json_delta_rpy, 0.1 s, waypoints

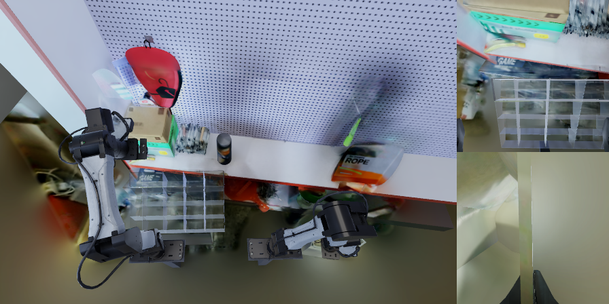R 10 -493 234, -2 -34 -94, -99 16 -4, 5. L 272 280 651, 49 2 -87, 2 -100 -1, 98. Camera -155 -42 1314, 53 -1 -85, -2 -100 0

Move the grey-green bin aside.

{"right": {"position": {"x": -43.1, "y": -19.8, "z": 8.1}, "rotation": {"roll": 0.8, "pitch": -0.6, "yaw": 4.4}, "grip": 0.00}, "left": {"position": {"x": -0.1, "y": 0.0, "z": 0.0}}}
